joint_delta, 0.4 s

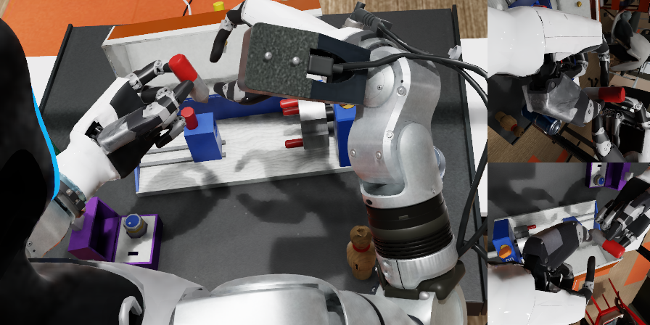R joints -28 -31 -11 -28 -14 24 63, 310 -48 272, -2 79 -61, 94 22 26, 27, tips 11 83 183, 0 125 182, -11 83 117, -28 85 117, -46 87 119. L joints -3 8 -7 -36 -31 34 -2, 307 -19 269, 28 -90 33, -95 -21 25, 17, tips 6 -86 182, -4 -121 179, -16 -83 118, -33 -83 117, -51 -87 118. Camera -117 -199 740, 55 19 -81, 11 -98 -16

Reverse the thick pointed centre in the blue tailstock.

R449467517615516246486507t500501500i500499500m500500500 L336572654551271810509483t500500500r500500500
